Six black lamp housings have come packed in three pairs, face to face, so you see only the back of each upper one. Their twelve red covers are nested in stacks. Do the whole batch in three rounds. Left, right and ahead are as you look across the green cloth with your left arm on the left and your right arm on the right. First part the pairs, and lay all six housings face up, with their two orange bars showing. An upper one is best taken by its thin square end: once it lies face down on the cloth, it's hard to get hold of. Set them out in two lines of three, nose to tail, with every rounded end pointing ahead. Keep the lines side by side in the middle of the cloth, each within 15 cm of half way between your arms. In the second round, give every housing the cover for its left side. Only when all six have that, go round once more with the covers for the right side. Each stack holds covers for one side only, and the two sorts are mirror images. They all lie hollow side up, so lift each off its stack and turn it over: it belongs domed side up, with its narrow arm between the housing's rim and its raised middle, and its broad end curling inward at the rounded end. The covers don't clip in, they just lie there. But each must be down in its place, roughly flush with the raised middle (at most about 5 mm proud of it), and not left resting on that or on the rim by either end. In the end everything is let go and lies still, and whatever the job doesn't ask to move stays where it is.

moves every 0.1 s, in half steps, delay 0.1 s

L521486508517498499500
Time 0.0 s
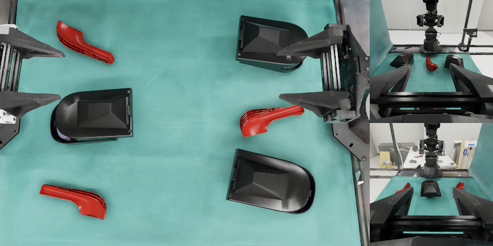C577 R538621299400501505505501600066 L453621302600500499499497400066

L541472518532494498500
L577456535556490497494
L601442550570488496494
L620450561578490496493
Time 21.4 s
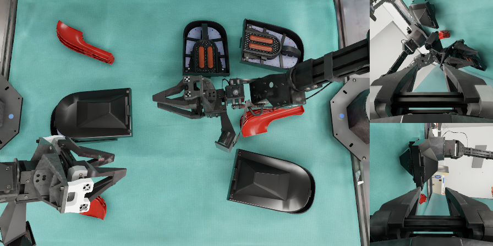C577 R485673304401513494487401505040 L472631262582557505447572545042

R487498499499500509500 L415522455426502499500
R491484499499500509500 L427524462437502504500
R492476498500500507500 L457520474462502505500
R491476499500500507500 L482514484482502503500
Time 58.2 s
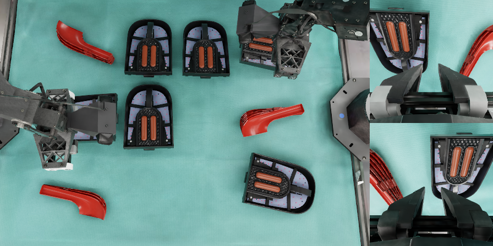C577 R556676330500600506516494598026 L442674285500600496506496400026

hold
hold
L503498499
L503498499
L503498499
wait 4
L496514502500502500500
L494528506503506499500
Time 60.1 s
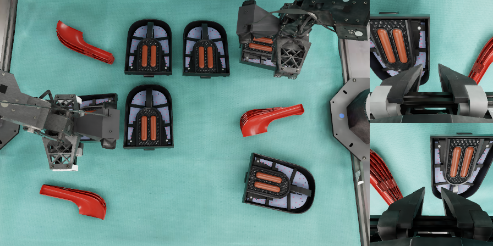C577 R556676330500600506516494598026 L443684286501600497503497400026

L486520503
L486520503
L486520503
L486516503501502503486
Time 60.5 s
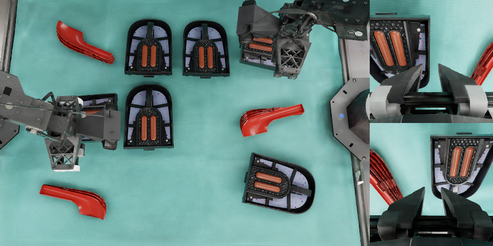C577 R556676330500600506516494598026 L443687286501600497503497400026

L486512503501502503486
L488508504502502504491
L486508503
L486506503
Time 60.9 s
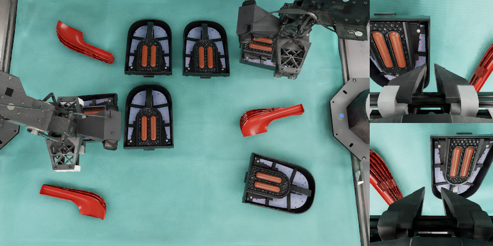C577 R556676330500600506516494598026 L443687286501600497502497400012

L487506502
L492504502
L496502500500502500489
L498500499500502500489
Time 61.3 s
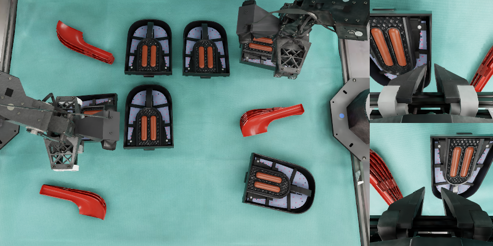C577 R556676330500600506516494598026 L441688286500600498502498400004

hold
hold
hold
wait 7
L500476500
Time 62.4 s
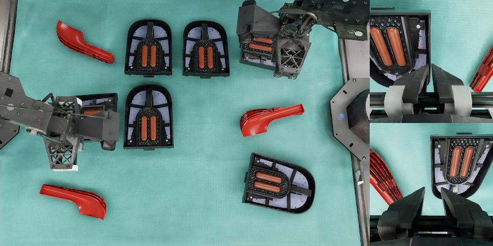C577 R556676330500600506516494598026 L441688286500600498501498400002

L500452500
L503416499
L510388499
L514372497499504495499
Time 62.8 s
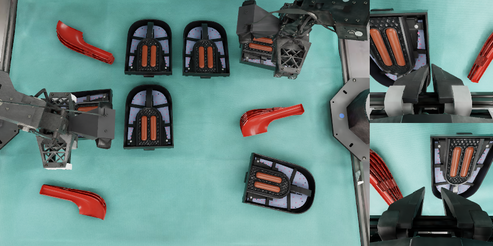C577 R556676330500600506516494598026 L440680286498600498501498400002

L518366494499510495499
L534388479499536497499
L550410465499560497499
L560444452499574497499
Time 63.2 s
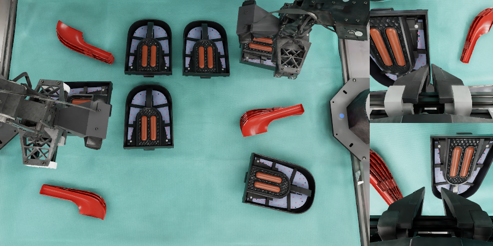C577 R556676330500600506516494598026 L443660284498600498486498401002

L561468450501576498499
L562484449500578500499
L561488446498578499499
L559490442498576499499
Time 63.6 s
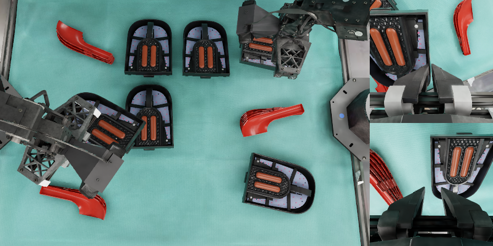C577 R556676330500600506516494598026 L453656275497600499435498424002

L557492441498576499499
L555494437499578497499
L553496436498578496499
L550516434497576498499
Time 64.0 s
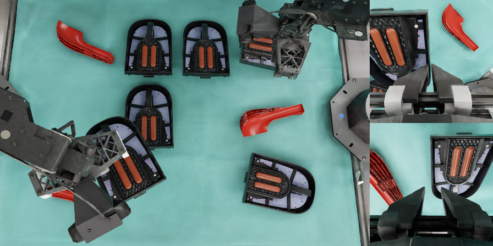C577 R556676330500600506516494598026 L462656264496600501407497465002

L547534435497572498499
L536560452497548498499
L527578467497528498499
L518588485498510496499
